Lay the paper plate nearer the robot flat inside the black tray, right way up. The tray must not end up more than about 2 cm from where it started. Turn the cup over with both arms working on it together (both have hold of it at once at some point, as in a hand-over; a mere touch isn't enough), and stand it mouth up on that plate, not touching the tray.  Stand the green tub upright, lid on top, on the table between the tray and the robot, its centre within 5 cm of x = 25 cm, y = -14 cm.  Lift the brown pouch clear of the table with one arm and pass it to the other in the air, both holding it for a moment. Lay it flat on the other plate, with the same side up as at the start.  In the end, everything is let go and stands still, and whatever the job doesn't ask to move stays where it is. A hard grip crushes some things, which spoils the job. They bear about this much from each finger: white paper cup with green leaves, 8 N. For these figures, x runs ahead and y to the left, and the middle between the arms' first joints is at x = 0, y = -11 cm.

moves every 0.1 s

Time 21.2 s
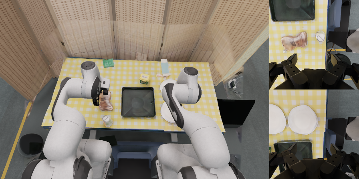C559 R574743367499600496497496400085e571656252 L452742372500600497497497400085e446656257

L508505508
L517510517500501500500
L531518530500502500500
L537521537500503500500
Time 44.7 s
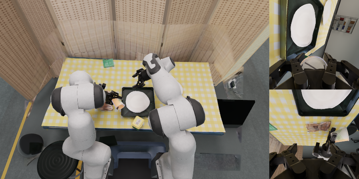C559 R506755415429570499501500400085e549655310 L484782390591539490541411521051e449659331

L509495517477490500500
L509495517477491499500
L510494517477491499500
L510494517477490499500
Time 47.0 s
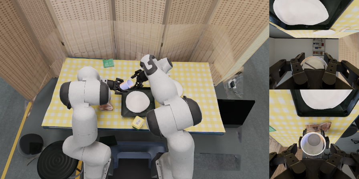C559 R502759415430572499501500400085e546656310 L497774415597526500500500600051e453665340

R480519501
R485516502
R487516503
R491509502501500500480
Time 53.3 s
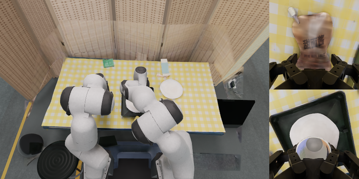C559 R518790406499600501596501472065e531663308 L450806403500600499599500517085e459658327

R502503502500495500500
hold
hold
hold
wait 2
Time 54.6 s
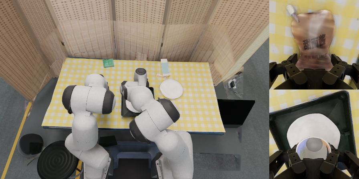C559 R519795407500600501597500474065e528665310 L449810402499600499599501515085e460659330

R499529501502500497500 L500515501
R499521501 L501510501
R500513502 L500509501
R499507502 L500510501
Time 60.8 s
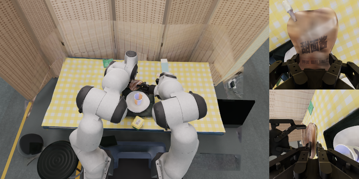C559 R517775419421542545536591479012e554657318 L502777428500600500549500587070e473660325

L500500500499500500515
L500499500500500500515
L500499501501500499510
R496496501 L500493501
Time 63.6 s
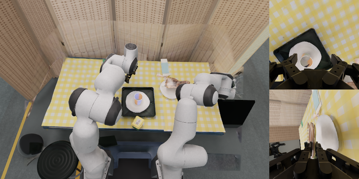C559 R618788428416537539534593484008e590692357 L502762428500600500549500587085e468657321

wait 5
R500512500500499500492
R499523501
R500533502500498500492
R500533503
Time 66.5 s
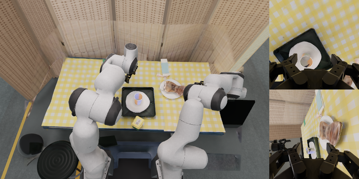C559 R629778423415537537533593485070e599688352 L502762428500600500550500587085e468657321

R499506500500500499519
R499503501500500499510
hold
hold
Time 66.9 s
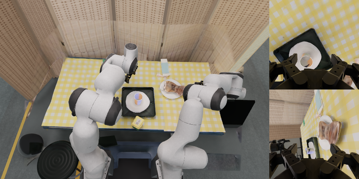C559 R629779423415537537534593485085e598688352 L502762428500600500550500587085e468657321

hold
hold
hold
hold
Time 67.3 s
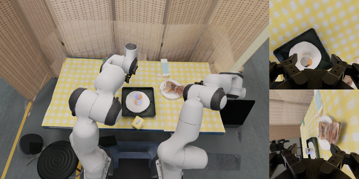C559 R629779423415537537534593485085e598688352 L502762428500600500550500587085e468657321

hold
hold
hold
hold
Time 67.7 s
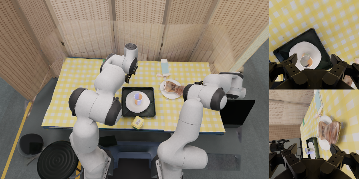C559 R629779423415537537534593484085e598688352 L502762428500600500550500587085e468657321

hold
hold
hold
hold
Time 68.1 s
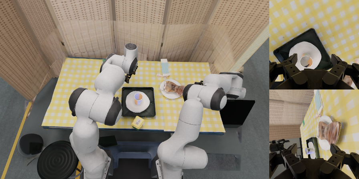C559 R629779423415537537534593484085e598688352 L502762428500600500550500587085e468657321

done
